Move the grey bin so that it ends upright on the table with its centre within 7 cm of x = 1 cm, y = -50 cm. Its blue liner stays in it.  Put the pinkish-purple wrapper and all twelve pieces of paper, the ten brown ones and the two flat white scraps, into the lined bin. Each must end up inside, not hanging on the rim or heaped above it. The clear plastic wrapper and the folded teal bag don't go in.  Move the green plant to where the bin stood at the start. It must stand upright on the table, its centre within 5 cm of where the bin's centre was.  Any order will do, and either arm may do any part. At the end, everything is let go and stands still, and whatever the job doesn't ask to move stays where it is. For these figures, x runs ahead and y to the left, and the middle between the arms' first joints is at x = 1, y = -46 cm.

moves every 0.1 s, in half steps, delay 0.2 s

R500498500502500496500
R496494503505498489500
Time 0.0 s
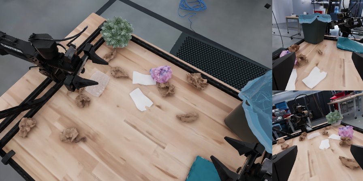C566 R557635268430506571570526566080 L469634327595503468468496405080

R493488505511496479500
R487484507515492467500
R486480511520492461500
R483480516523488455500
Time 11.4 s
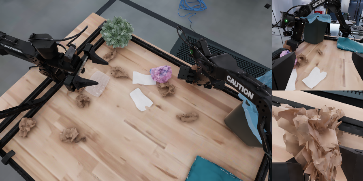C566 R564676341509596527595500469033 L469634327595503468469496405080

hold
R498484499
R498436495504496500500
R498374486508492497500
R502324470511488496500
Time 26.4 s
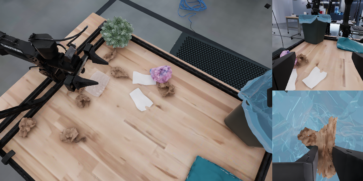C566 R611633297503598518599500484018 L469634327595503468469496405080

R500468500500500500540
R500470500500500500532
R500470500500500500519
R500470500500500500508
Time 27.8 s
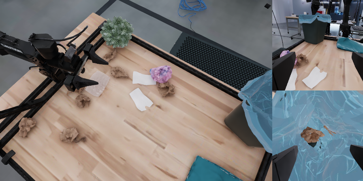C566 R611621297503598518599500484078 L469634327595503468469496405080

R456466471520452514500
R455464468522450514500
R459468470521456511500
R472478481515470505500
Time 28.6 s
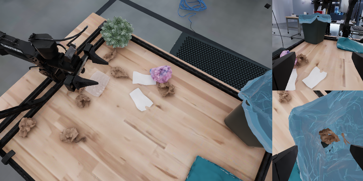C566 R600612290481593533596510527079 L469634327595503468469496405080

hold
R494500495503494499500
R485502486505480498500
R473504473511462496500
R464508464514450494500
R463510463515448492500
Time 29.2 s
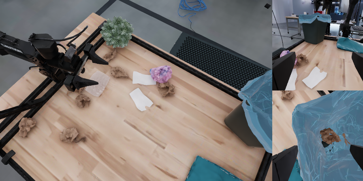C566 R597613287478592533592508539079 L469634327595503468469496405080

R469510468514456494500
R480506478511470496500
R491502491505488498500
hold
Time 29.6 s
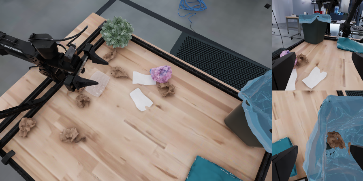C566 R591615281472590534577500564079 L469634327595503468469496405080

hold
hold
hold
R502508501
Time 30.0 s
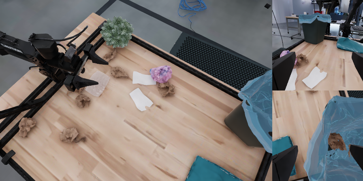C566 R590615280471589534575499566079 L469634327595503468469496405080

R500532504500506500500
R500556509500512500500
R498570508500514500500
R498568504500512500500
R499548502500510500500
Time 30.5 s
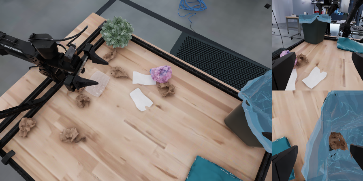C566 R590624281473589536579499561079 L469634327595503468469496405080

R500522500
R500504500
hold
hold
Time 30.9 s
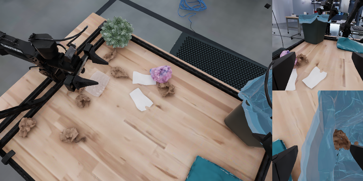C566 R590630281475589537582499558079 L469634327595503468469496405080

hold
R500500500500498500460
R500500500500498500460
R500500500500500500460
R500500500499500502460
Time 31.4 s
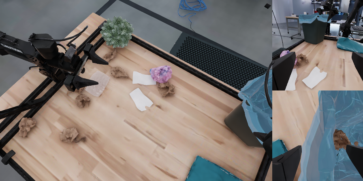C566 R590630281475589537581499558057 L469634327595503468469496405080

R500500500499500502464
R500500500500500500480
R500502500500500500483
R500502500500500500483
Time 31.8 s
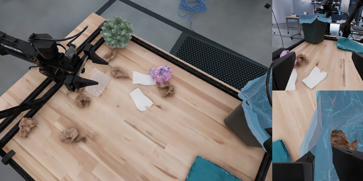C566 R590630281474589537581499558018 L469634327595503468469496405080

R500500500500500500483
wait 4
R487500498
R476500494
R471500494
R471502494
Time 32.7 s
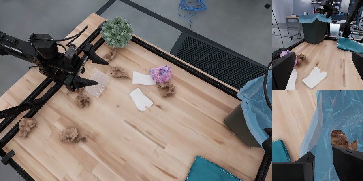C566 R588630281475589537581499558017 L469634327595503468469496405080

R471502496
R471500496
R471500496499502502490
R471500496
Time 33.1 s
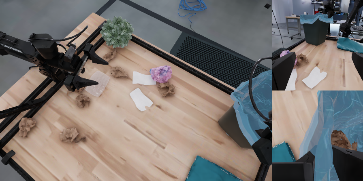C566 R582630280475589537581499558017 L469634327595503468469496405080

R471500496
R471500496500502500490
R469502495
R471500496499502502490
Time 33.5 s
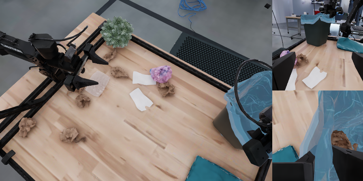C566 R577630280475589537582499558017 L469634327595503468469496405080

R481500497
R480500499500502500490
R474500498
R470500498500504500490
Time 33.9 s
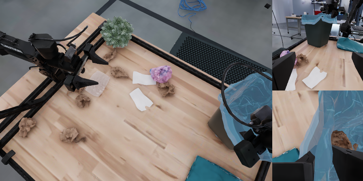C566 R572630279475589538582499557017 L469634327595503468469496405080

R471500496
R470500498
R470500498499502502490
R470500498
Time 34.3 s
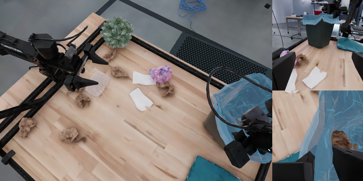C566 R566630278476589538583499555017 L469634327595503468469496405080

R481500497
R482500500500502500490
R475500501500504500490
R469500500
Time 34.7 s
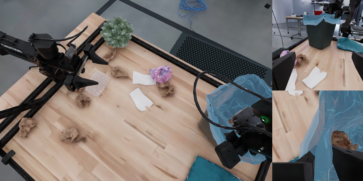C566 R561630278477589538584499554017 L469634327595503468469496405080

R469500500499504502490
R470500498
R470500498499504502490
R470500498
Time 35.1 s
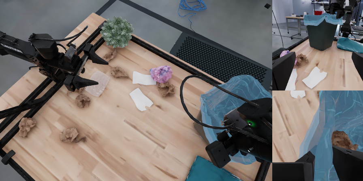C566 R555630278477589539585499552017 L469634327595503468469496405080

R480498499
R479500501500502500490
R475500501500504500490
R469498500
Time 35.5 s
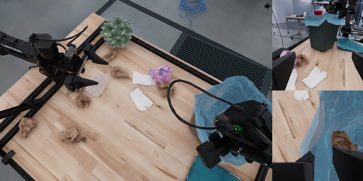C566 R551630278478589539586499551017 L469634327595503468469496405080

R469498500500504500490
R469500500
R470500501500504500490
R470500501
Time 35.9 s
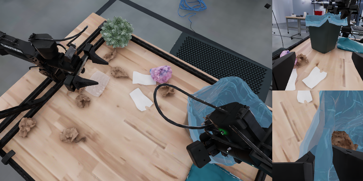C566 R545630278479589540587498549017 L469634327595503468469496405080

R480500499
R480500499499502502490
R475500501499504502490
R468498502
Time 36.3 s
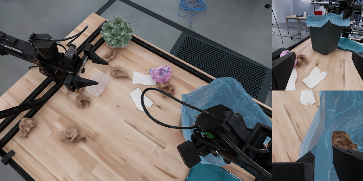C566 R541630278480589540588498548017 L469634327595503468469496405080

R470500501500504500490
R469500500
R470498502502504501490
R468498502499504502490
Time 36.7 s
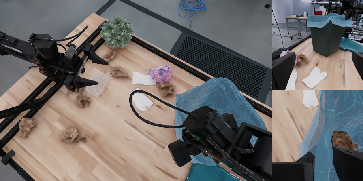C566 R535630278481589540589499546017 L469634327595503468469496405080

R480500499
R480500499
R475500501502502501490
R468500502502504501490
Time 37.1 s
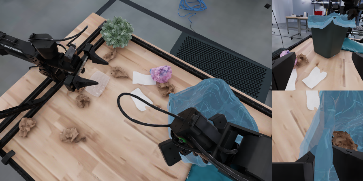C566 R530630278481589541590499544017 L469634327595503468469496405080

R469498500
R470498502499504502490
R470500501
R469498500
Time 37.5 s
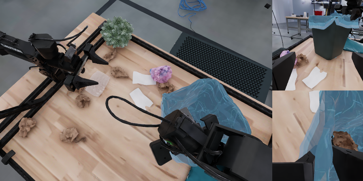C566 R524630278482589542591499542017 L469634327595503468469496405080

R479500501
R479500501500502500490
R475500501500504500490
R469500500
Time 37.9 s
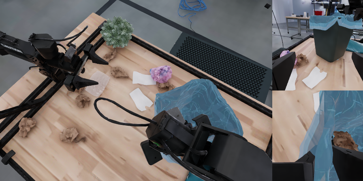C566 R520630278482589542591499541017 L469634327595503468469496405080

R470498501499504502490
R470498502
R468498502
R468500502500502500490
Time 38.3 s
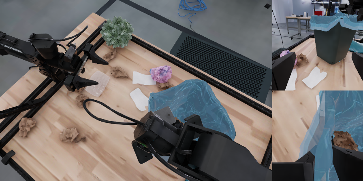C566 R514630278483589542592499539017 L469634327595503468469496405080

R480500499
R482500500
R475498501499502502490
R468498502
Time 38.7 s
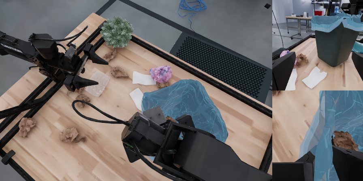C566 R509630279484589542593499538017 L469634327595503468469496405080

R468500502
R469498500
R470498501500502500490
R472500502
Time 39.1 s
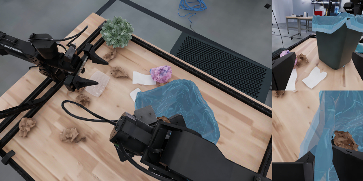C566 R504630279484589542593499537017 L469634327595503468469496405080

R479500501
R481500502
R481498502
R481498502
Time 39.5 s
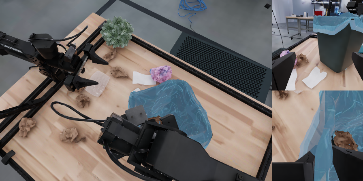C566 R499630279485589542593499536017 L469634327595503468469496405080

R482500500
R484500501501502503490
R485500499
R487500500
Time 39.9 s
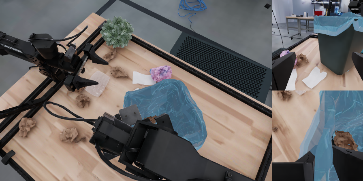C566 R495630279485589542593499536017 L469634327595503468469496405080

R487500500
R488498501
R488498501
R488500501
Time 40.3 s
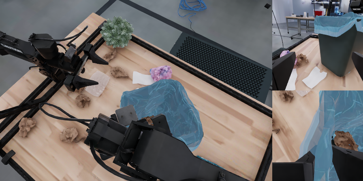C566 R493630280484589543594499535017 L469634327595503468469496405080

R488500501
R488500501
R489500499
R489502499
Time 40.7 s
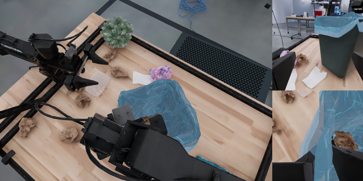C566 R491630280484589543594499535017 L469634327595503468469496405080

R488500501
R488500501
R491500500
R496500500
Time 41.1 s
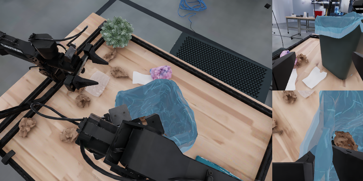C566 R489630280484589543594499535017 L469634327595503468469496405080

hold
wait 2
R498500499500500500540
R500498500500500500540
R500486500502500505540
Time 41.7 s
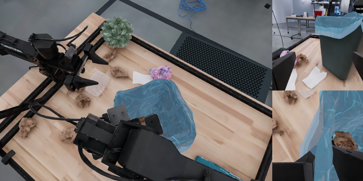C566 R488630280484589543594500535023 L469634327595503468469496405080

R501474503506500510536
R500468500508500511522
R500470500506500510511
R502472501504500509500
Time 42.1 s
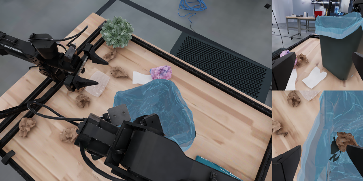C566 R488627280480588544593504535073 L469634327595503468469496405080

R503470499504500509500
R503468499505500507500
R503470499505500507500
R500466500506500510500
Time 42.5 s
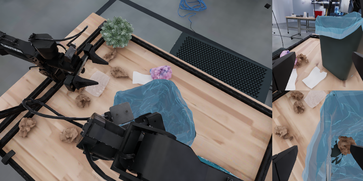C566 R488621280474584547593509536079 L469634327595503468469496405080

R500468500504500509500
R501468498504500509500
R501480498504500505500
R502492501
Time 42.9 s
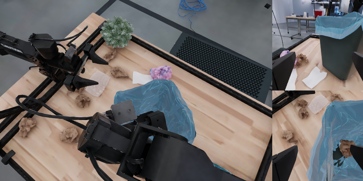C566 R488615280469581550592513536079 L469634327595503468469496405080

hold
hold
hold
hold
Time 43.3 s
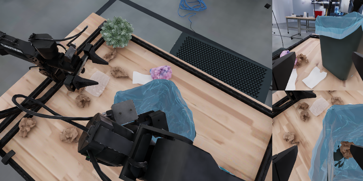C566 R488613280468580551592514536079 L469634327595503468469496405080

hold
R505500503
R520496513
R543494526498498499500
R564490537499498497500
R585490545498498495500
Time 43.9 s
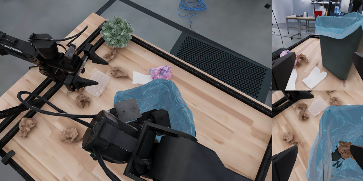C566 R490613281469580551592514536079 L469634327595503468469496405080

R601492545498496495500
R616494541
R630498535502496496500
R638506523502494496500
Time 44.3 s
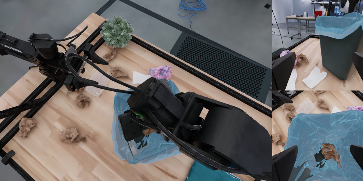C566 R508611290470582549592512537079 L469634327595503468469496405080

R642512512502494496500
R640520497504494497500
R633528485505494498500
R625534474507494499500
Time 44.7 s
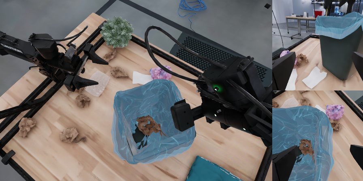C566 R537612295469582549591510540079 L469634327595503468469496405080

R614542466508494497500
R600546461510496498500
R587550457510496498500
R571550458513496497500
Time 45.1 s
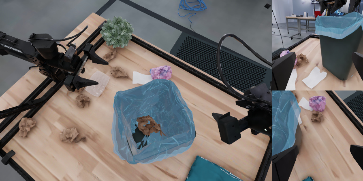C566 R564620289469579553590506544079 L469634327595503468469496405080

R558548462511496496500
R544544466508496497500
R533538474508496497500
R522528480507498499500
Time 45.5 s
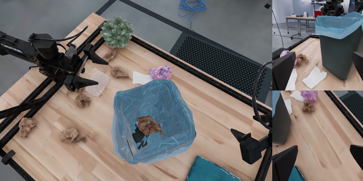C566 R577629281468575558589502546079 L469634327595503468469496405080

R513516488
R503506495
hold
hold
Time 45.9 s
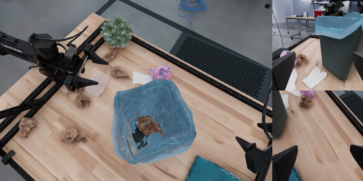C566 R580632278468574560588500547079 L469634327595503468469496405080

hold
hold
L509502505500496509500
L517504511500492518500
L528498516499488524500
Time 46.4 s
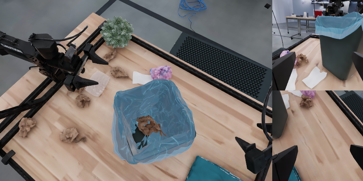C566 R579632278468573560588500547079 L470634327595505469469496405080

L533494519498486526500
L539498520498486530500
L541504521499486533500
L542508519498486535500
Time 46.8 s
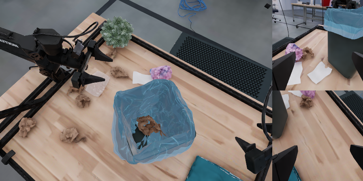C566 R579632278468573560588500547079 L475634330595520477479491403080

L544508520498486535500
L544508520498484535500
L544510520498484535500
L545508518498486535500
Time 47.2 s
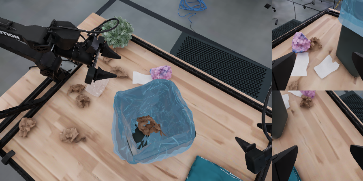C566 R579632278468573560588500547079 L483636334589543486491486401080

L545510521497486537500
L545508521498486535500
L545508521498484535500
L545508521500484536500
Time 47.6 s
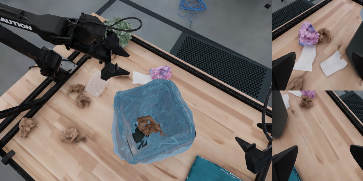C566 R579632278468573560588500547079 L493638339575566495507485401080

L545508521498484535500
L545510521498486535500
L545510521498486535500
L545508521498484535500
